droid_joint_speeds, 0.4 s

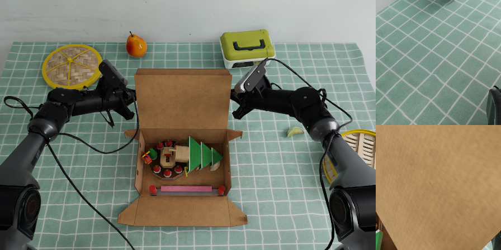R joints 5 103 -76 64 42 -89, 455 -124 187, 51 65 -56, 79 -61 1, 0. L joints -3 102 -75 -65 44 90, 456 136 181, 51 -65 -57, -79 -61 -1, 0. Camera 0 -3 851, 47 0 -88, 0 -100 0

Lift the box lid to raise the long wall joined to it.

[-0.07, 0.02, -0.03, -0.01, 0.09, -0.02, 1.00, 0.07, 0.02, -0.01, 0.00, 0.05, 0.04, 1.00]
